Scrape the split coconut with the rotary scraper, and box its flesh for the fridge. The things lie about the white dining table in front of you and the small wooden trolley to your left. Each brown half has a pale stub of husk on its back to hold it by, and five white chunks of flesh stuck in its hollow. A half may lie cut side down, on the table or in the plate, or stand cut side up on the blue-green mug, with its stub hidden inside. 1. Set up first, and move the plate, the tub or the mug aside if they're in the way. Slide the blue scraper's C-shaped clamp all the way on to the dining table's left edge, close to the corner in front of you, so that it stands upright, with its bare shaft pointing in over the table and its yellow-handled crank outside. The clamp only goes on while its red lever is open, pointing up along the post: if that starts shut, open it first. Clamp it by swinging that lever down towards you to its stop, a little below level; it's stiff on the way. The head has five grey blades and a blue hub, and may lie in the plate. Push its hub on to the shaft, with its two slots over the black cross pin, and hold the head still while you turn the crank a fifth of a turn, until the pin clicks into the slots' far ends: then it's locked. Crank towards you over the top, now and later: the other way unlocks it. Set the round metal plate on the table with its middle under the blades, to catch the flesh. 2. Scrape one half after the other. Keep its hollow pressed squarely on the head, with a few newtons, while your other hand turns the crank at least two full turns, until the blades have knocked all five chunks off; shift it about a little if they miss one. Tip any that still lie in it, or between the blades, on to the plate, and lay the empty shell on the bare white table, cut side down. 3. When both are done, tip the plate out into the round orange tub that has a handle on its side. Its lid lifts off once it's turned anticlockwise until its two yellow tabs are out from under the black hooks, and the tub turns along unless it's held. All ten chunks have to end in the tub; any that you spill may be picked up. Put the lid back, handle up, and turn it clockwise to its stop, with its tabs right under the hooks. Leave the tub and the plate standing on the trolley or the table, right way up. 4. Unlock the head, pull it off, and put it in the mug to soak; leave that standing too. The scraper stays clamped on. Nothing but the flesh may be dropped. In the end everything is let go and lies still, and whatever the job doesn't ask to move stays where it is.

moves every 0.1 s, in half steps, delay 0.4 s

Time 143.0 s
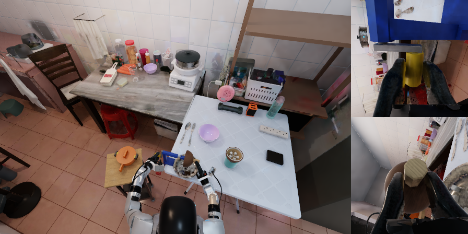C550 R527728356463475590512594531025e544730271 L472740375543537583488593465020e444720293

R492504501 L552412539514514492490
R492500501 L552406533512514493490
R491494499 L539428510504512494490
R494494500 L529422502510508492490
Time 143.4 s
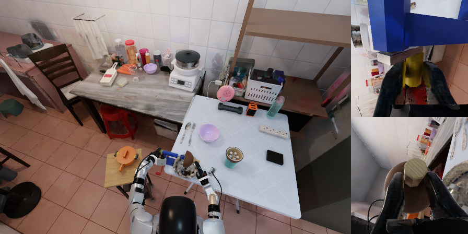C550 R527729356463477590511595529025e544730271 L474737384541541582487591461020e449714302

R496494501 L520426481513510489490
R496494501 L515438468513510490490
R498494501 L517452472512510491490
R500494500 L517470472508508493490
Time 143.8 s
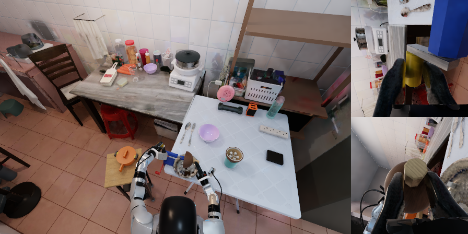C550 R527730356462478590512595528025e544730271 L476730387542542580485591461020e450710306

L518482474508508493490
L517486472506508493490
L518492474504510494490
L520494479502510495490
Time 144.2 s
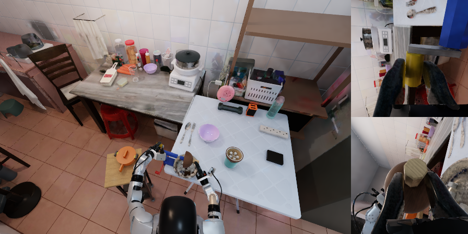C550 R527730356461478590512595529025e544730271 L474724383543538582486592464020e447713302

R502496499 L515496483500510496490
L511496485500510496490
R504498500 L506496487500510496490
R504498500 L502496488500508496490
